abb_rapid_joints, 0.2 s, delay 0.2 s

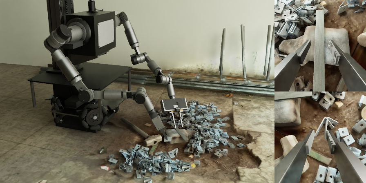R joints 129 -87 -112 -55 22 65 -14, 521 -167 78, 40 22 -89, 49 -87 0, 24. L joints -118 -102 138 -40 -29 30 22, 554 27 56, 37 -52 -77, -81 -59 1, 37. Camera 906 -1674 910, -32 88 -34, 94 35 0
T_ROB_R: MoveAbsJ [129.1,-87.3,-111.6,-55.0,21.9,65.1,-14.3], vmax, fine, tool0;
T_ROB_R: g_MoveTo 23.7;
T_ROB_L: MoveAbsJ [-118.5,-102.4,137.6,-40.0,-29.2,30.2,21.9], vmax, fine, tool0;
T_ROB_L: g_MoveTo 37.0;

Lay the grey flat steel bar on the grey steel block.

T_ROB_R: MoveAbsJ [130.8,-90.8,-113.5,-51.5,21.8,63.1,-15.9], vmax, fine, tool0;
T_ROB_R: g_MoveTo 0.0;
T_ROB_L: MoveAbsJ [-107.4,-85.5,139.2,-78.9,-22.4,48.4,10.2], vmax, fine, tool0;
T_ROB_L: g_MoveTo 37.3;
